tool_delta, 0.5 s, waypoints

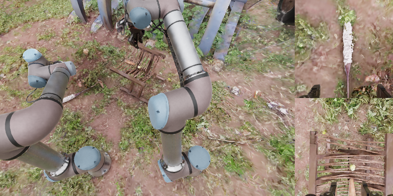R -65 616 724, 4 99 11, -51 11 -85, 41. L -590 860 626, 2 99 14, -50 -11 86, 88. Camera 1075, -2 86 51, 100 2 0

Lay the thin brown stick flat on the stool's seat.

R511498483500500500499 L500500500500500500499
